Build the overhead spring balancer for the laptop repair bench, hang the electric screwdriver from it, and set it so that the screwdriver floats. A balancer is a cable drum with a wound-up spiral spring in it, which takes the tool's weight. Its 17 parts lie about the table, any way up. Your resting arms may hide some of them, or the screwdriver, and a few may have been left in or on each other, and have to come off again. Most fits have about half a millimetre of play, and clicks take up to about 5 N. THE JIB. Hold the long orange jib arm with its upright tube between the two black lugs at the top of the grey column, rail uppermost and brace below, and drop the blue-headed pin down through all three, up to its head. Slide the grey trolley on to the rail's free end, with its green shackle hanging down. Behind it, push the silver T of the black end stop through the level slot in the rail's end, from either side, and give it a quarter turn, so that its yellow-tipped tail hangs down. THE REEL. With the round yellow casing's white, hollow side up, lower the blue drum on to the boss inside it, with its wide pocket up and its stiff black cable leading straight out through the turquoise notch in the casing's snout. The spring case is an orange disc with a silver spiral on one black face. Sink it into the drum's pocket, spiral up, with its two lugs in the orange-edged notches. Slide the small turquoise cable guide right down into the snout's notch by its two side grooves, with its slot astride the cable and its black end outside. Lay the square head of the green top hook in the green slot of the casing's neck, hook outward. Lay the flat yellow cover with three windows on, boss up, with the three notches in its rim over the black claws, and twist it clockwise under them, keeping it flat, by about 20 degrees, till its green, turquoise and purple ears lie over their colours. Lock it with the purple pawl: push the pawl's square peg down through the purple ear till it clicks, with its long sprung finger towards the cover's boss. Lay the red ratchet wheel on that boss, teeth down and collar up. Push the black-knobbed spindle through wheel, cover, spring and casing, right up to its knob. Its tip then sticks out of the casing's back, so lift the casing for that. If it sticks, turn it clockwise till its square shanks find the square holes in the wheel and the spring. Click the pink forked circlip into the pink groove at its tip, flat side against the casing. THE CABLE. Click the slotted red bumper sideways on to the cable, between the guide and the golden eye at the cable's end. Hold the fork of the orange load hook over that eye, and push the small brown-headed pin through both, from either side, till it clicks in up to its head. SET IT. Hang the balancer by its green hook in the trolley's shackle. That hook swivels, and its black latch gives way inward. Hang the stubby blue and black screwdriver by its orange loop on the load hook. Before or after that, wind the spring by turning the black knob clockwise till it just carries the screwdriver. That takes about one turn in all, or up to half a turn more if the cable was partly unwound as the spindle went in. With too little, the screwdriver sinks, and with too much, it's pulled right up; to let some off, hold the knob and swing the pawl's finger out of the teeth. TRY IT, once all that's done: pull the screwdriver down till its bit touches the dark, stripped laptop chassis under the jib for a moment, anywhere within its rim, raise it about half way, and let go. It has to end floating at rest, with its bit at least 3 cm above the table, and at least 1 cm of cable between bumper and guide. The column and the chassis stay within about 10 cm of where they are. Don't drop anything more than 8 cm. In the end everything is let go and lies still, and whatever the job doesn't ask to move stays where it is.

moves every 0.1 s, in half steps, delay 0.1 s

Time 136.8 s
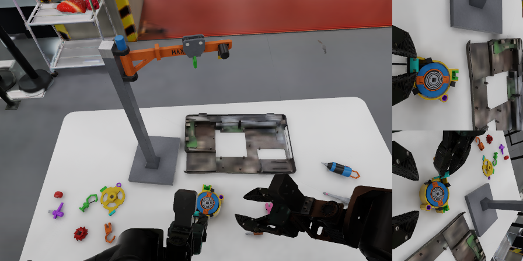C555 R519681313436567537551501586051e622611237 L489698314510579561599499485023e404641244

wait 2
L498504502
L498510502498498502490
L496512500
L502510498
L502508496
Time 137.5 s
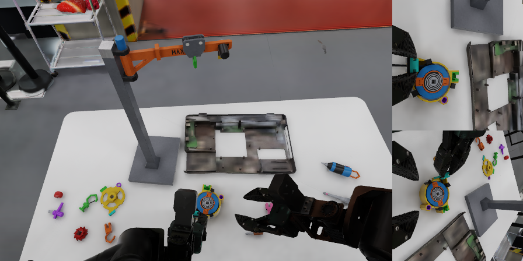C555 R519681313436567537551501586051e622611237 L488699314508579561599500486023e404641244

L502506494
L502506494
L504506494
L504506494
L504506494
L502506494
